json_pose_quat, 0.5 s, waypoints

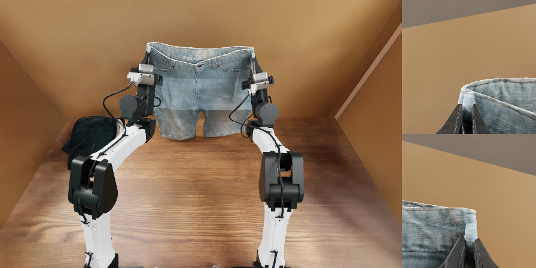R 561 -229 492, 61 18 77, -6 -96 28, 9. L 562 115 515, 71 -12 70, 3 -98 -19, 9. Camera -41 -67 838, 64 2 -77, 1 -100 -3
{"right": {"position": [0.561, -0.229, 0.492], "rotation": [0.074, 0.317, 0.123, 0.937], "gripper": 0.009}, "left": {"position": [0.562, 0.115, 0.515], "rotation": [0.050, -0.379, 0.085, -0.920], "gripper": 0.009}}

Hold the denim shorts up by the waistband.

{"right": {"position": [0.475, -0.221, 0.473], "rotation": [0.068, 0.378, 0.129, 0.914], "gripper": 0.000}, "left": {"position": [0.487, 0.124, 0.488], "rotation": [0.044, -0.446, 0.077, -0.891], "gripper": 0.000}}
